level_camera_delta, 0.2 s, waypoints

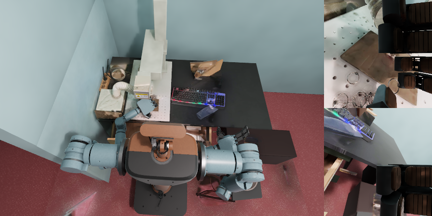R 438 1121 436, 7 63 78, -100 1 8, 145, tips -79 -43 124, -126 -204 92, -101 -217 86, -14 -82 62, 5 -92 53. L -93 1204 654, -28 91 31, 55 -12 83, 15, tips -71 83 99, -70 110 106, -45 112 101, -12 83 61, 8 92 53. Camera 1245, 0 88 48, 100 0 0

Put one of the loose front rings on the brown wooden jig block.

L495504521508497512498t500500500m500500500r500500500l500500499
